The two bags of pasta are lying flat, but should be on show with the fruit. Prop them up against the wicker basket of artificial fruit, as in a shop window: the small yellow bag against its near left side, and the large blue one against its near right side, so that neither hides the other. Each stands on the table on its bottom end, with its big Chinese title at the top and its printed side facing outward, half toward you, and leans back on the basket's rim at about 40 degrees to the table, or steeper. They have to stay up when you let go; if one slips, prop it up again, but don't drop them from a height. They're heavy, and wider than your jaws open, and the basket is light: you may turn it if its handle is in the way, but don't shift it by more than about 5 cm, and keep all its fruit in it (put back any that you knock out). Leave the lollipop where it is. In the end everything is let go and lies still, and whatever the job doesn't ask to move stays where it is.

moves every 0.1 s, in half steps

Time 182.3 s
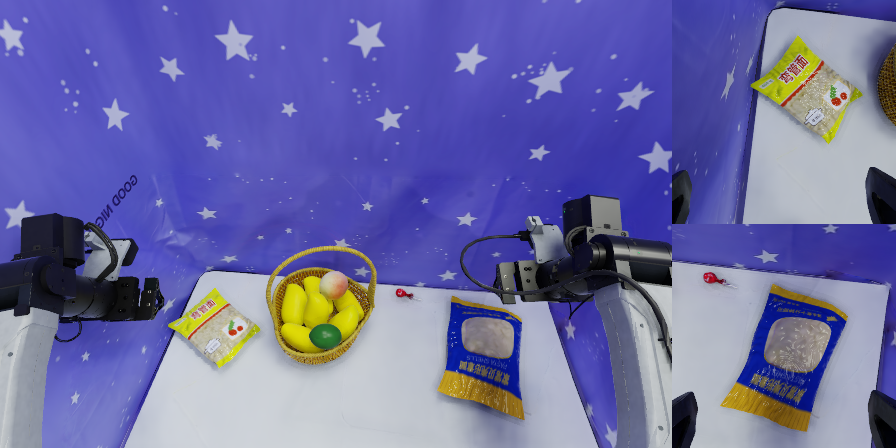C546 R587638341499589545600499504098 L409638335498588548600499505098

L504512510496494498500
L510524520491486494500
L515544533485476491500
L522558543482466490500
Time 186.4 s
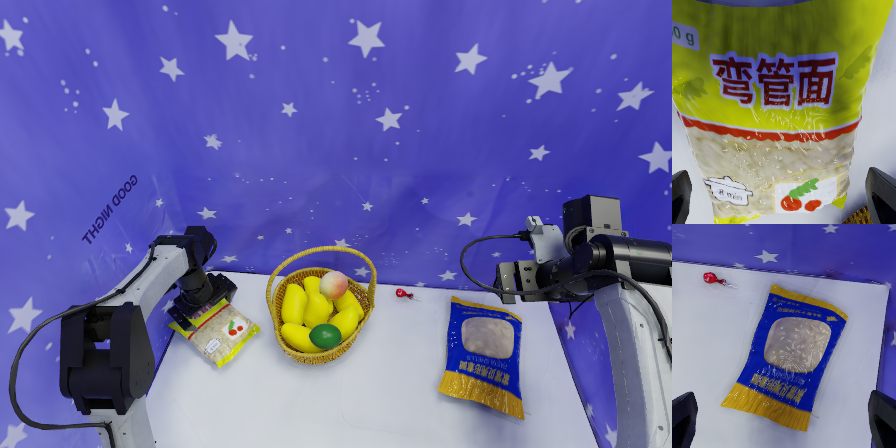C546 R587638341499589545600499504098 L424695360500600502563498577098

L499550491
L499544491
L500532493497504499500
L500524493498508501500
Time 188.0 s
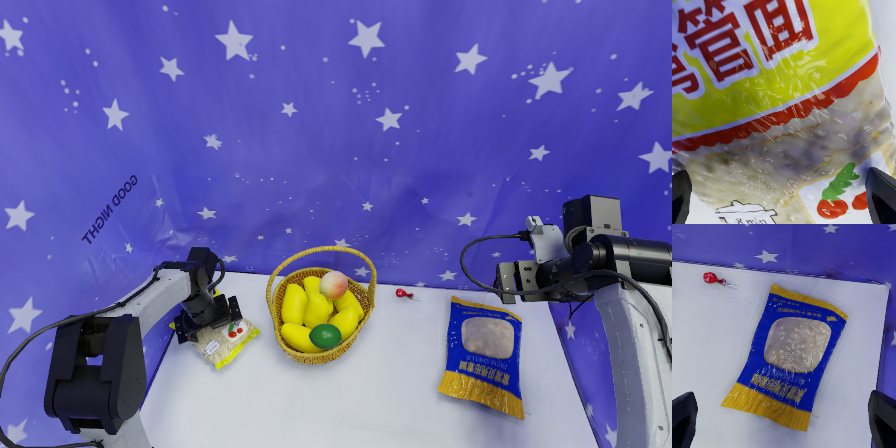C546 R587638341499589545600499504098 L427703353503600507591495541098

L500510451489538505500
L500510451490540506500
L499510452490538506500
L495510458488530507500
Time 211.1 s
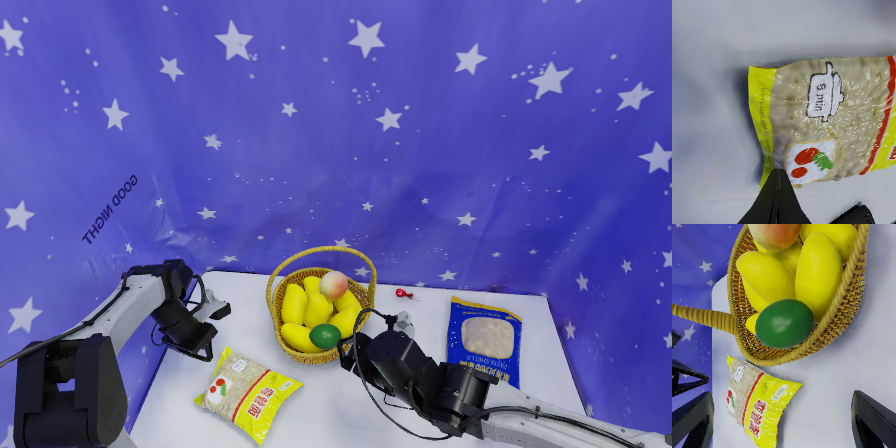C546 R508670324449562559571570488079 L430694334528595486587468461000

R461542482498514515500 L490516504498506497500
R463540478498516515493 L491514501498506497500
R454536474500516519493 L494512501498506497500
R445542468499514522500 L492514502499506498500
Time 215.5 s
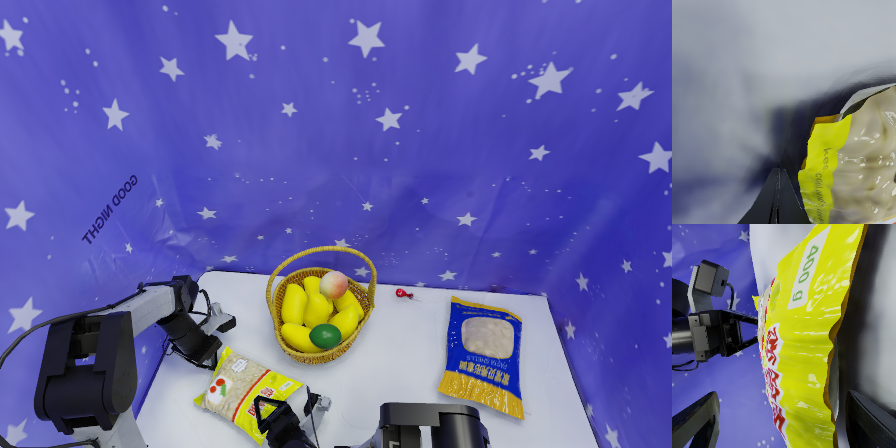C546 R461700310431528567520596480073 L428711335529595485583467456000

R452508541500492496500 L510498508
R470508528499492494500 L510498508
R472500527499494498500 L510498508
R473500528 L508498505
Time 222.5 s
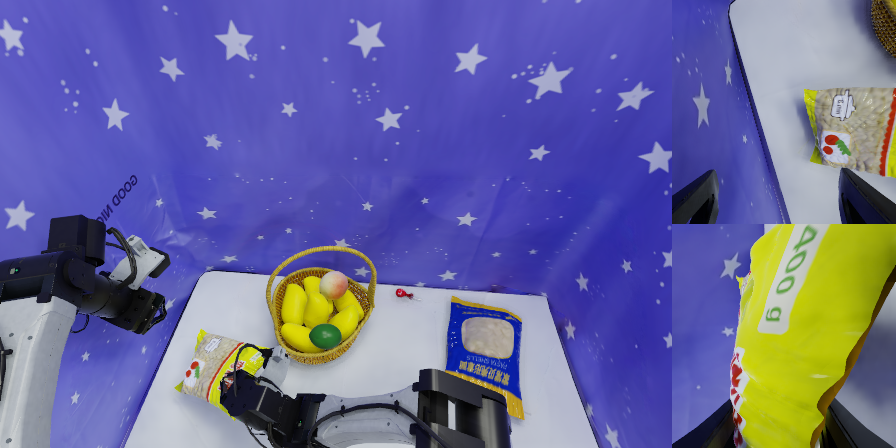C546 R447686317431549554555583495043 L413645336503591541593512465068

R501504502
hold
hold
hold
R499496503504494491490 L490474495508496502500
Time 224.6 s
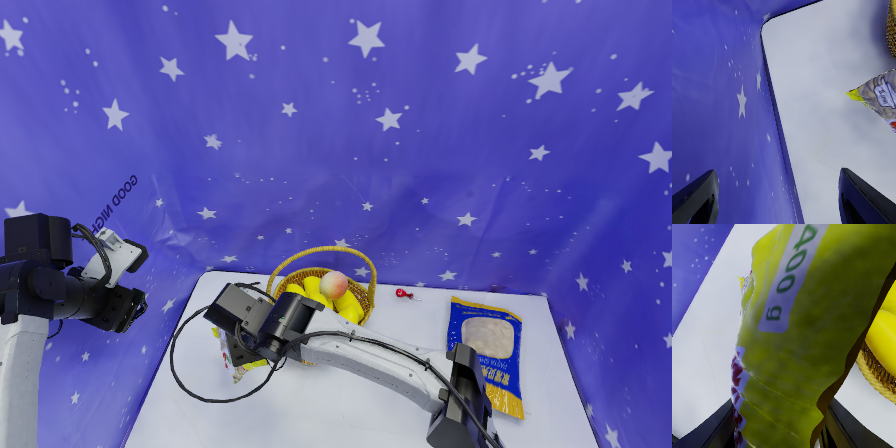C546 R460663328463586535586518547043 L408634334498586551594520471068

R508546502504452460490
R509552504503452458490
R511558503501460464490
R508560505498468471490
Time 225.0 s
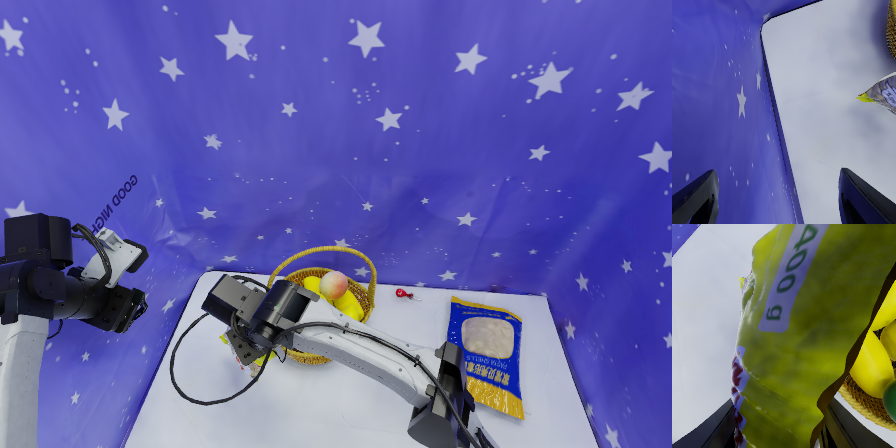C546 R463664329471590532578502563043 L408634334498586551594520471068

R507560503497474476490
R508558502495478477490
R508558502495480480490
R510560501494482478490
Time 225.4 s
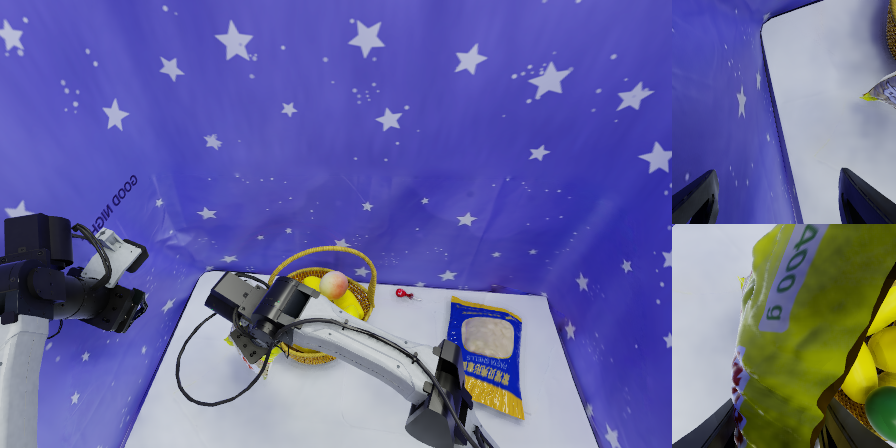C546 R464665331474591532572497569043 L408634334498586551594519472068

R509560499492484479490
R504560495491488482490
R499554494492492486490
R498550492493494488490
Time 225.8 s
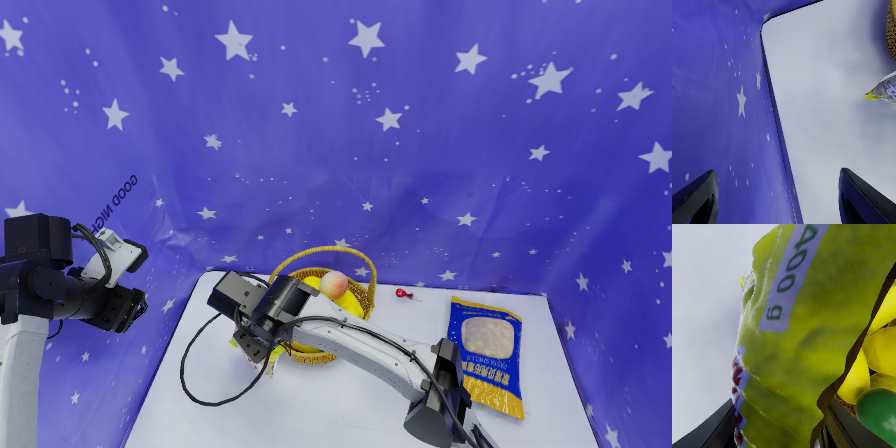C546 R465667332476592531570494571043 L408634334498586551594519472068

R498548492491494489490
R498548492491494489490
R498544492492496491490
R500530493494496494490
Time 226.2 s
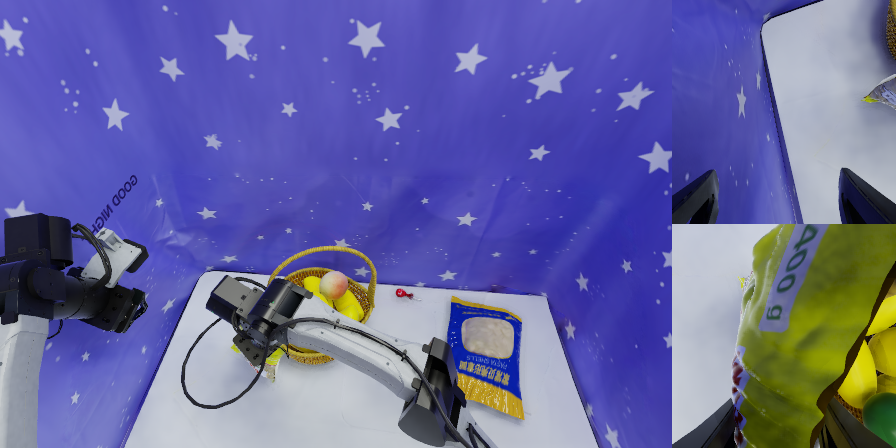C546 R465671332479593529568493573043 L408634334498586551594519472068

R501514494
R503508493
R504506495
R502504496
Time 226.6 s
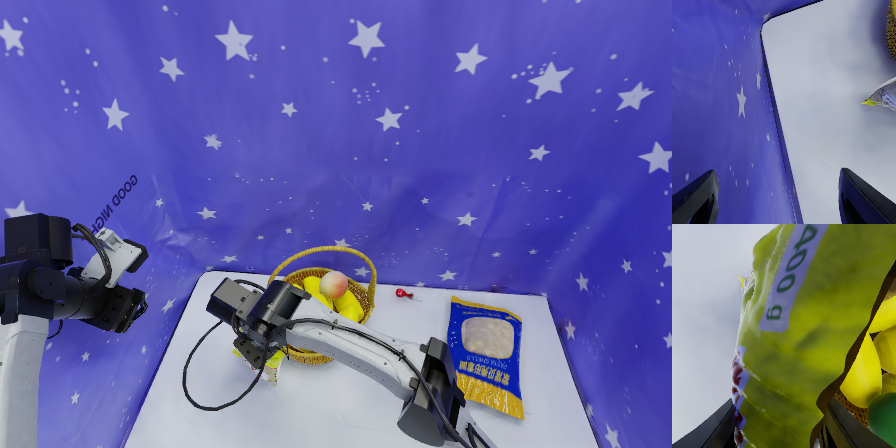C546 R465673331480594527568493573043 L408634334498586551594519472068

hold
R500494500
R500494500
R500494500
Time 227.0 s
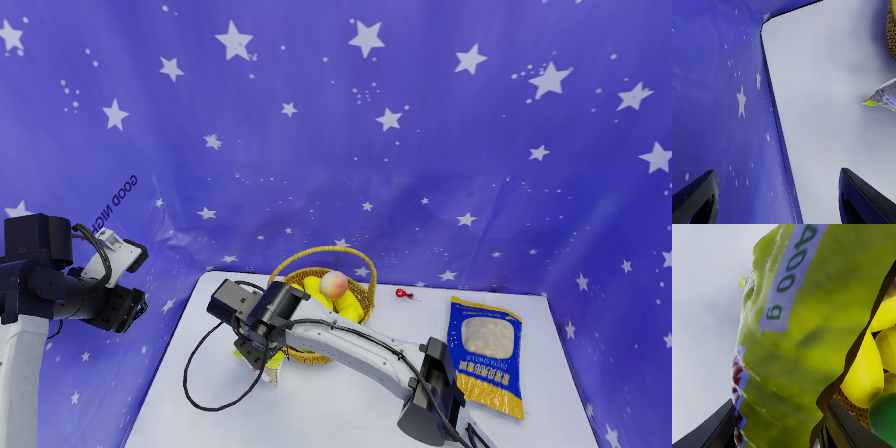C546 R465674331480594527568493573043 L408634334498586551594519472068

R500492500
R500492500
R500492500
R500492500
R500492500
R518494506498502497490
R530498510498502492490
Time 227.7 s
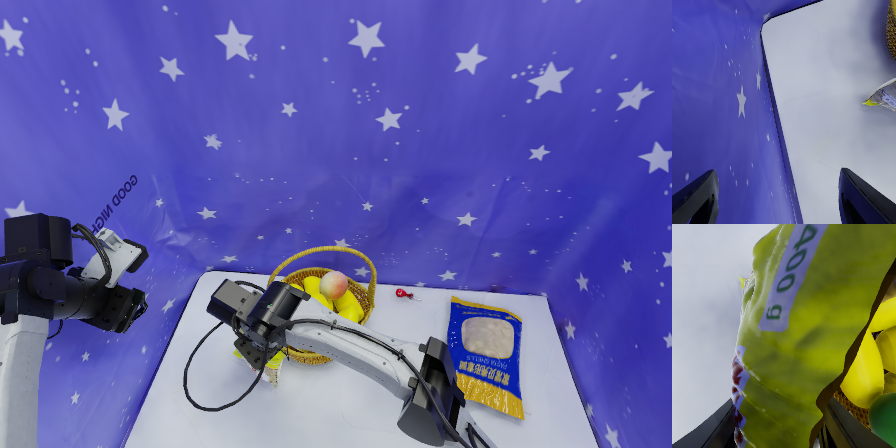C546 R466674331481595527568493573043 L408634334498586551594519472068

R535500511496502490490
R532504513496502490490
R527508509495500489490
R522510505495500489490
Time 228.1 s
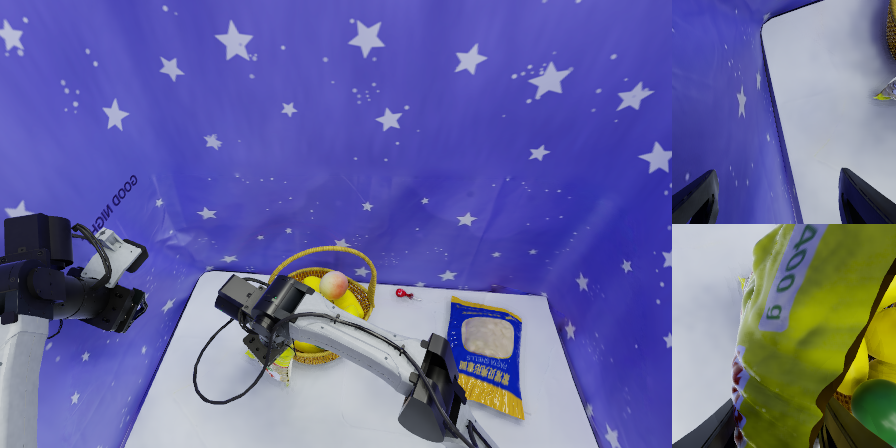C546 R471675332487596525568490573043 L408634334498586551594520472068

R510512505498500492490
R501516509
R498520508
R500526507
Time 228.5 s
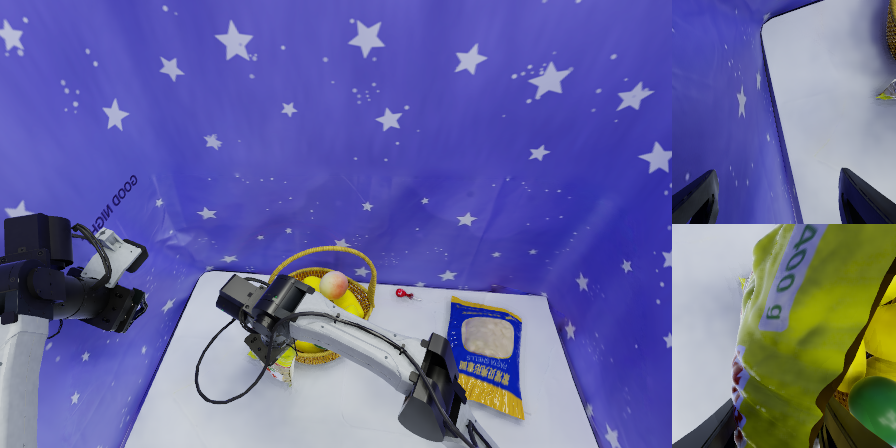C546 R471676332487596524568490573043 L408634334498586551594520472068

R506528506499500494490
R509522504498500492490
R506512506
R506510506
R506510506
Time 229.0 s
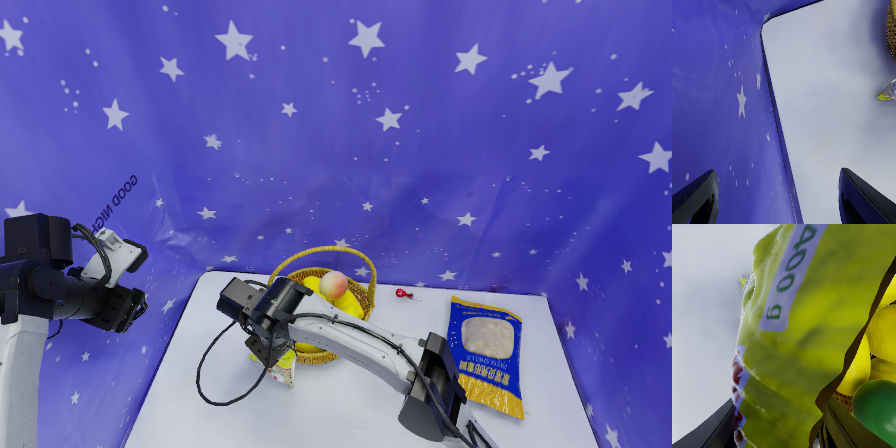C546 R471677332489596524567490573043 L408634334498586551594520472068

R505510504
R503510505
R500508504
R498508504
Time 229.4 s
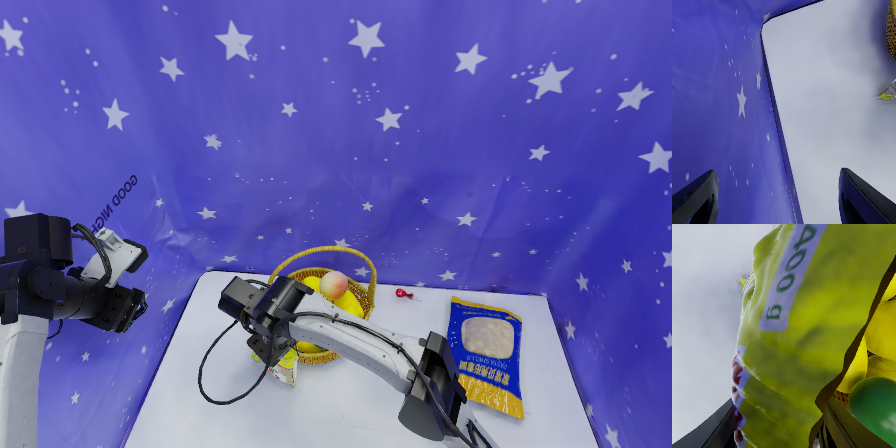C546 R472678333489597524567490573043 L408634334498586551594520472068

R498508504
R498508504
R499504503
hold
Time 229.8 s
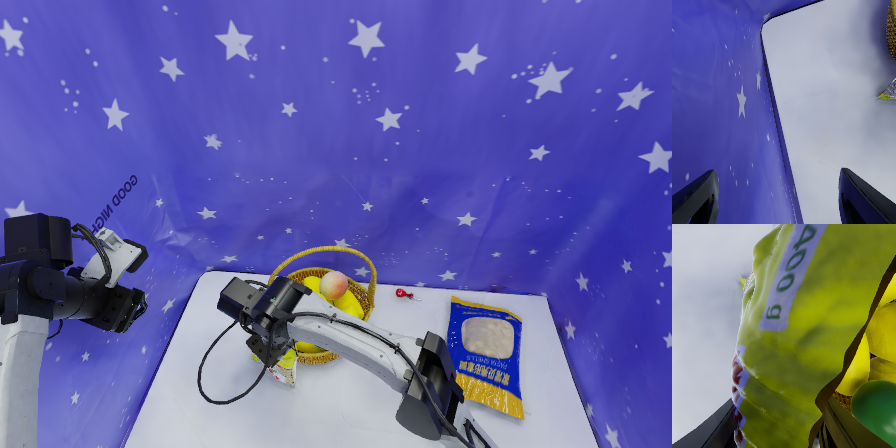C546 R472679333490597523567489573043 L408634334498586551594520472068

hold
hold
hold
R503496501500500500514
R502492499500500500508
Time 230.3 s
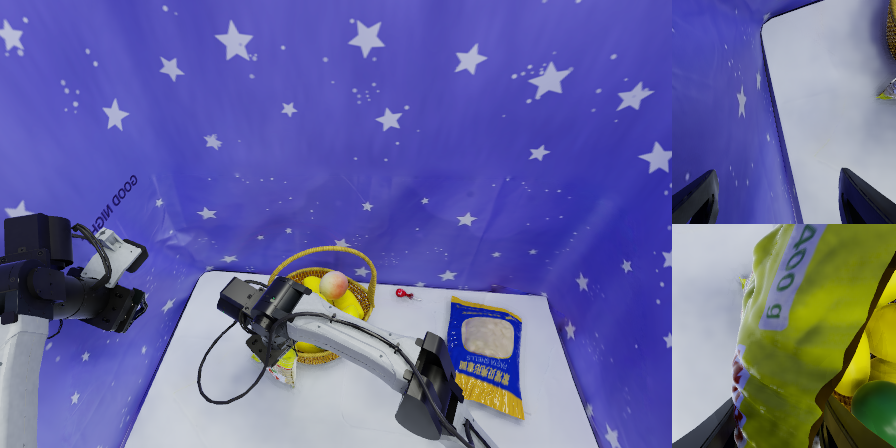C546 R471678333489597524567490573048 L408634334498586551594520472068

R503492501500500500518
R509504499499500498510
R513514499495500496520
R516516500495500496515
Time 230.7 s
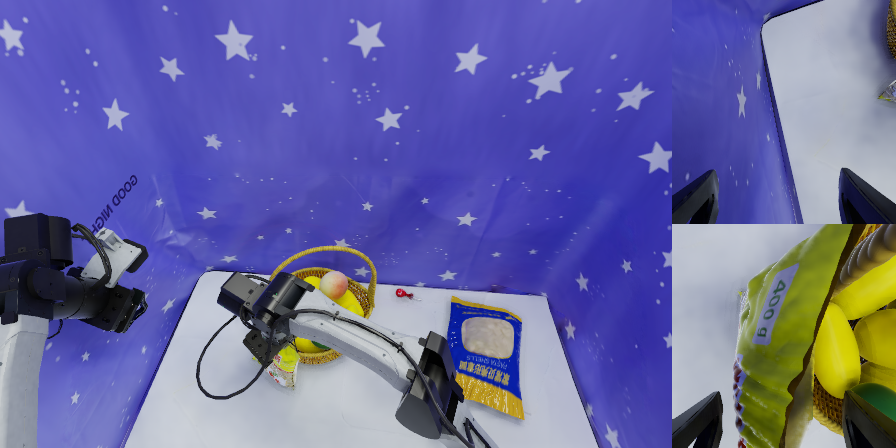C546 R471676335488596525568489572072 L408634334498586551594520472068

R515516498495498496517
R514516496495498496510
R517486490495498496507
R522460486495498496500
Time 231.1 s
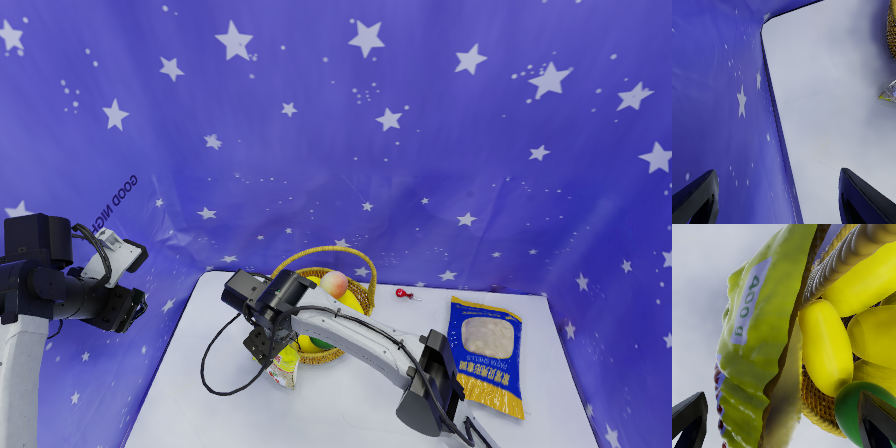C546 R474675335490596525568488572087 L408634334498586551594520472068

R524424485498498501506
R520412490501498506500
R518422496505502509500
R511436503511504510500
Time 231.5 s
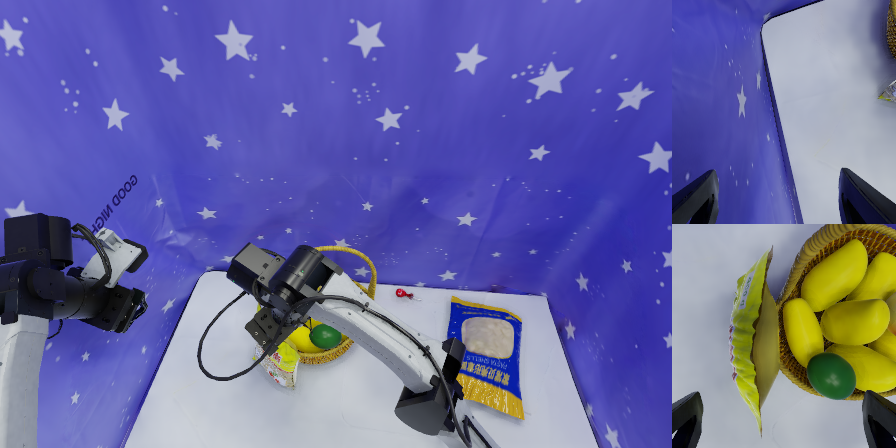C546 R478656335483594530569490572092 L408634334498586551594520472068

R518480498508508498494
R525506492503508489494
R530516484500510484500
R529506482500510488500
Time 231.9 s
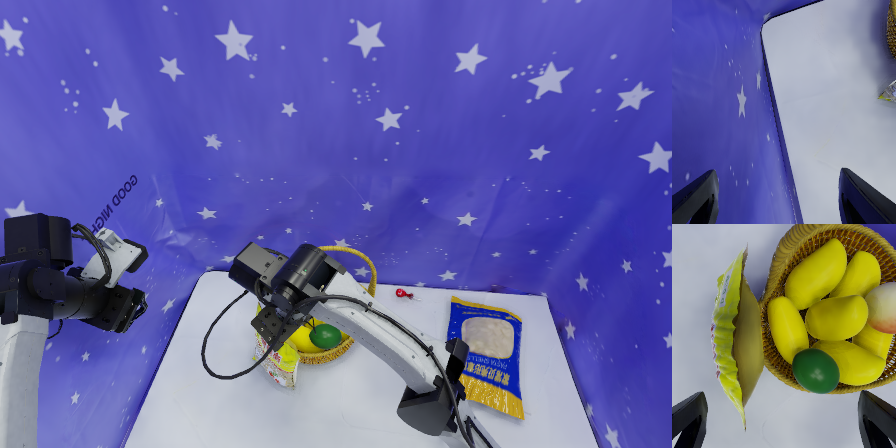C546 R481656336489594533571484569087 L408634334498586551594520472068

R528498481502508492500
R528498476502508492500
R523498476500506493500
R519500477500506493500
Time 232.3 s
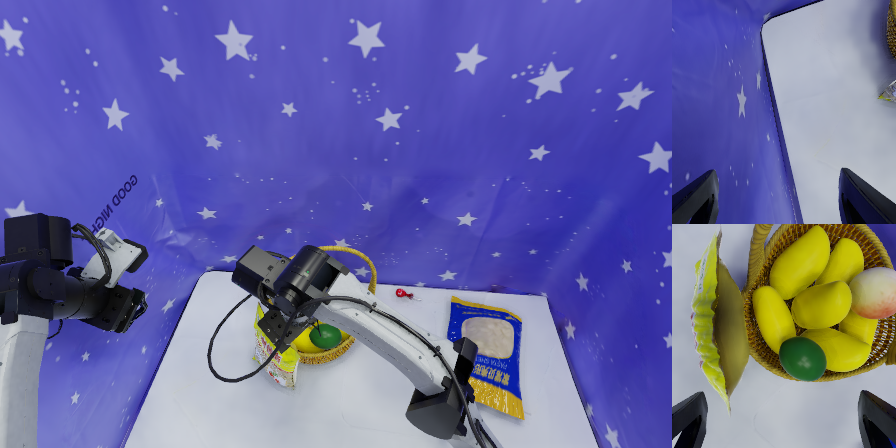C546 R484655336494593536573480566087 L408634334498586551594520472068

R517504478500504493500
R514506477499504494500
R510502478
R505500481
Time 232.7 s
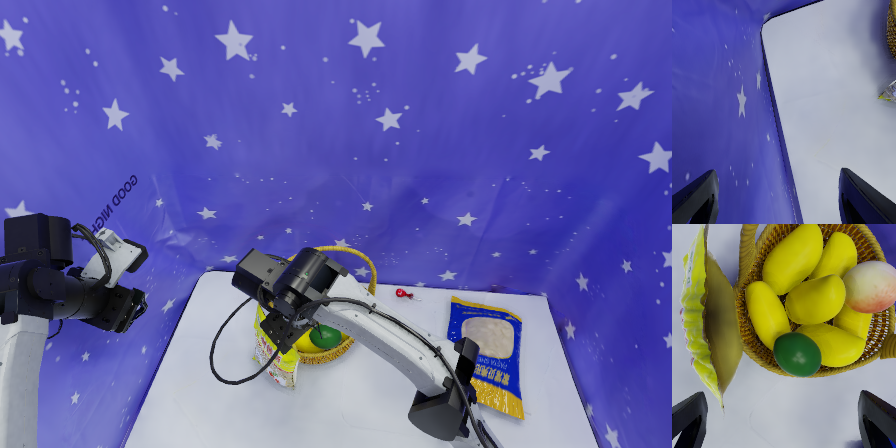C546 R486655335496593537573477564087 L408634334498586551594520472068

R504500479
R504500479
R504500479
R505502481
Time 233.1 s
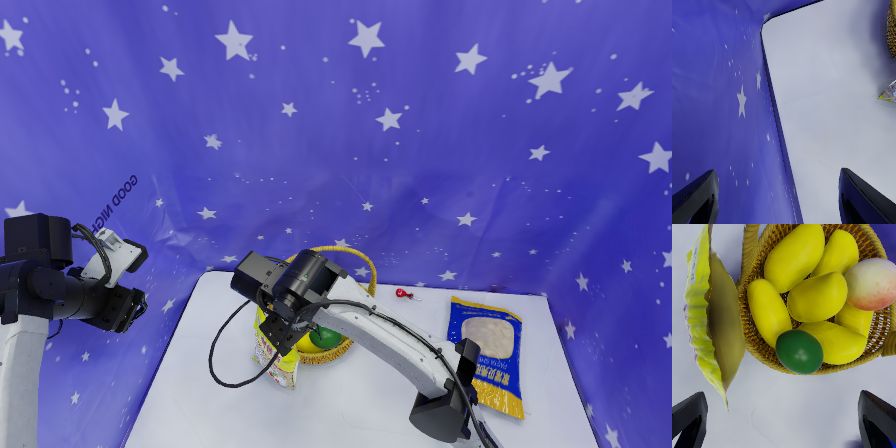C546 R486655334497593537573477564087 L408634334498586551594520472068

R504502488
R501502494
hold
hold
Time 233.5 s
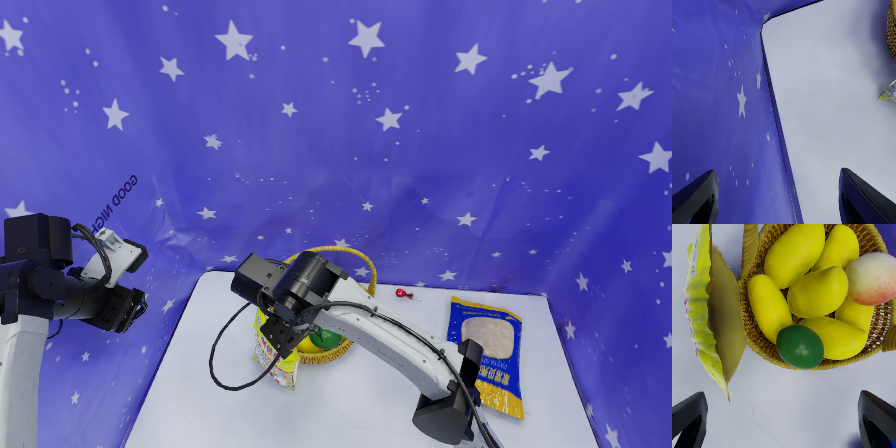C546 R486655333497593536573477564087 L408634334498586551594520472068

R528510488503504489500
R555520478505510478500
R558514481508512479500
R561512488514516480493
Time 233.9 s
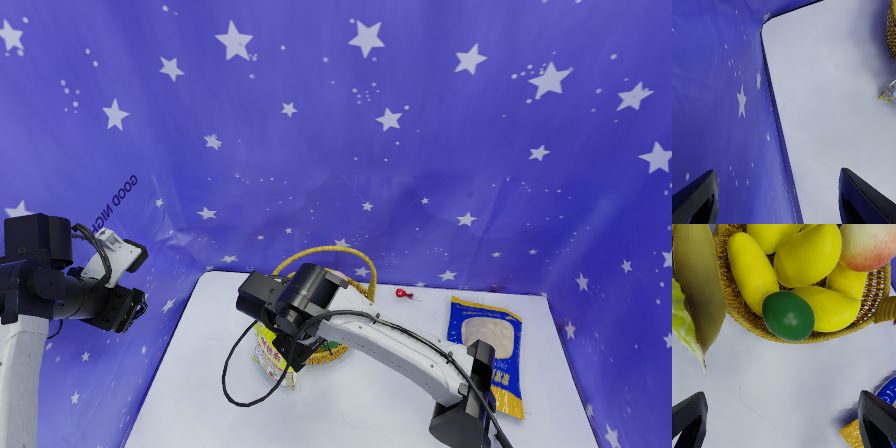C546 R495659328509593535572469562085 L408634334498586551594520472068

R569520490516520476494
R565522491516520476500
R563528492518520475500
R566534493518520472500
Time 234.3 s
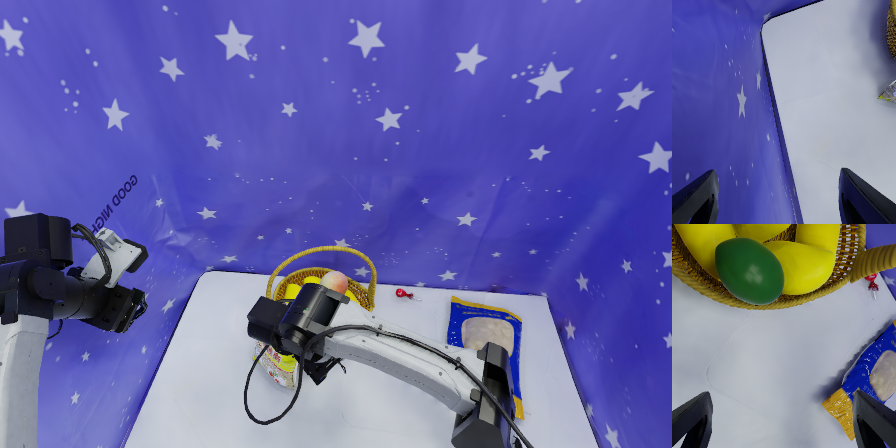C546 R506663324526589538572456554081 L408634334498586551594520472068

R564534494518518475500
R562536497518518475494
R564540498518518475494
R558538499518518475500
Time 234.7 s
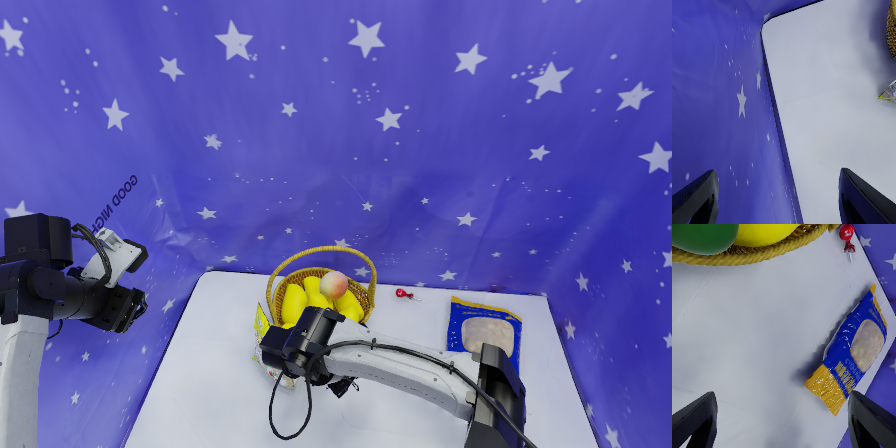C546 R517671322544581539568442545075 L408634334498586551594520472068

R558542499518518475500
R559544501519518474500
R553542503518516475500
R554544504518514475500
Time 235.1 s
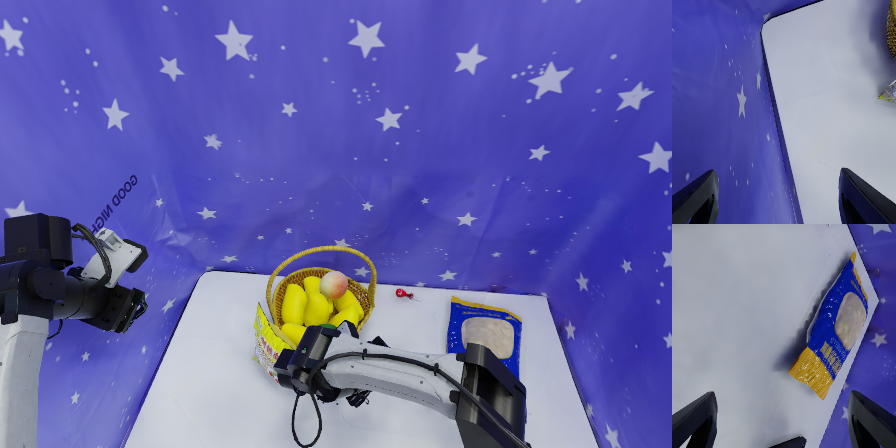C546 R527678320558571539562430535075 L408634334498586551594520472068

R557550505517516471500
R553548505516514472500
R555554509516514469500
R559556508514514466500
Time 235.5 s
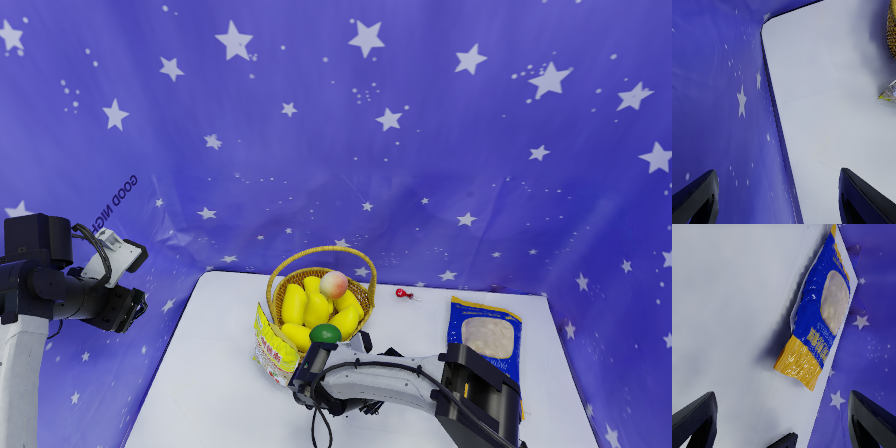C546 R535683318568561539555421528075 L408634334498586551594520472068

R556554510513514468500
R551546514512512474500
R543538516510508478500
R537534515507506481500
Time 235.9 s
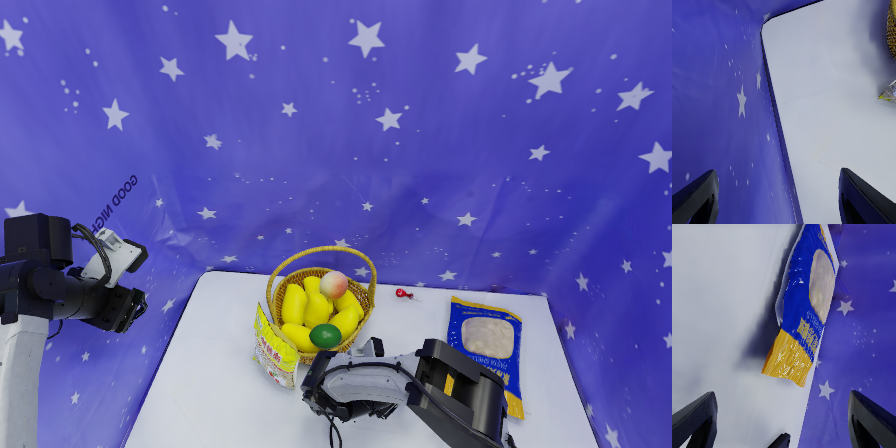C546 R544689318579550537545413521075 L408634334498586551594520472068

R532530513506504482500
R528526511504502483500
R523526511502502485500
R522524510502502487500
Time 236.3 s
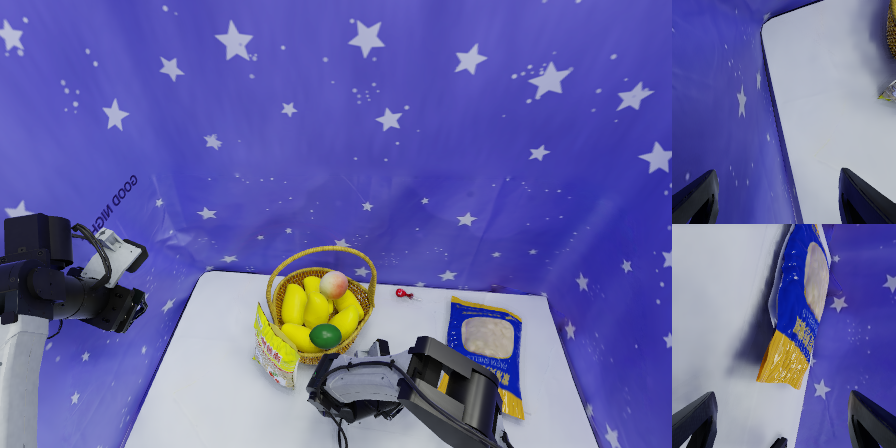C546 R548692319582544536540410518075 L408634334498586551594520472068

R522524510502502487500
R522524510501502486500
R520524509501502486500
R515520509500502488500
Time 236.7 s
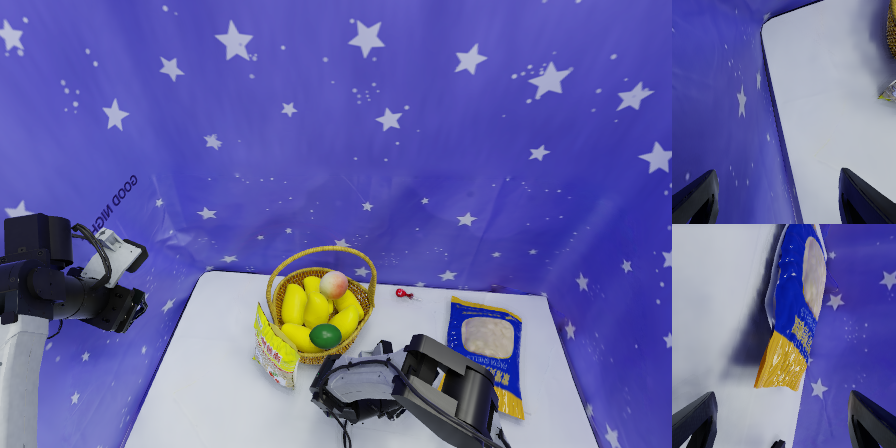C546 R550693319584541536537409517075 L408634334498586551594520472068

R510516508499500491500
R507516507500500493500
R507516507500500493500
R509514506500500493500
